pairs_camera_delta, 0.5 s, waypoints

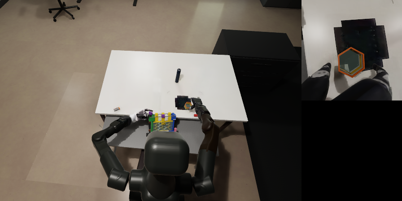R 339 35 1424, -32 29 90, 19 -91 36, 78, tips -9 66 176, -9 156 186, -17 88 124, -37 96 123, -56 103 119. L 0 97 1272, 95 1 -32, 29 -44 85, 53, tips -11 85 167, -12 159 169, 6 108 114, 22 106 114, 43 109 112. Camera 1281, 1 -53 -85

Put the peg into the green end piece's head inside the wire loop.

R: position x=+0 y=+0 z=-1 rotation rx=-0.1 ry=+0.0 rz=+0.0 grip=+5 thumb thumb_x=+0 thumb_y=+1 thumb_z=+0 index index_x=+0 index_y=-1 index_z=+0 ring ring_x=+0 ring_y=+0 ring_z=+0 | L: position x=-2 y=+0 z=-1 rotation rx=-0.2 ry=+0.8 rz=+0.2 grip=-53 thumb thumb_x=+0 thumb_y=+14 thumb_z=-2 index index_x=+1 index_y=-15 index_z=-2
